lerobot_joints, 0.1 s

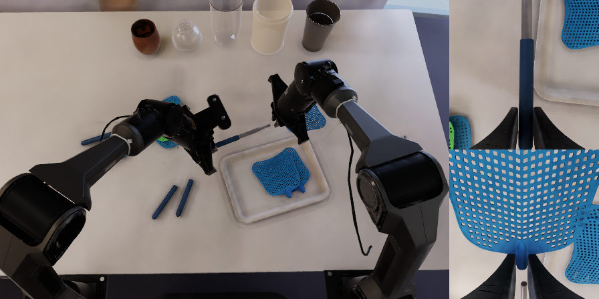R joints 20 115 -85 10 58 80, 389 -144 82, 9 16 -98, -92 -37 -14, 9. L joints -34 108 -73 -22 42 49, 322 19 83, 12 -36 -92, -93 -37 2, 13. Camera 2 -7 858, 38 -1 -93, -1 -100 0
{"right_j1.pos": 20.1, "right_j2.pos": 114.6, "right_j3.pos": -84.8, "right_j4.pos": 10.0, "right_j5.pos": 58.1, "right_j6.pos": 80.2, "right_grip.pos": 9, "left_j1.pos": -33.5, "left_j2.pos": 107.6, "left_j3.pos": -72.7, "left_j4.pos": -22.2, "left_j5.pos": 42.4, "left_j6.pos": 49.3, "left_grip.pos": 13}

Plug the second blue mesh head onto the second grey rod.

{"right_j1.pos": 20.1, "right_j2.pos": 114.6, "right_j3.pos": -84.8, "right_j4.pos": 10.0, "right_j5.pos": 58.1, "right_j6.pos": 80.2, "right_grip.pos": 0, "left_j1.pos": -33.8, "left_j2.pos": 108.5, "left_j3.pos": -74.1, "left_j4.pos": -21.8, "left_j5.pos": 42.9, "left_j6.pos": 48.6, "left_grip.pos": 0}
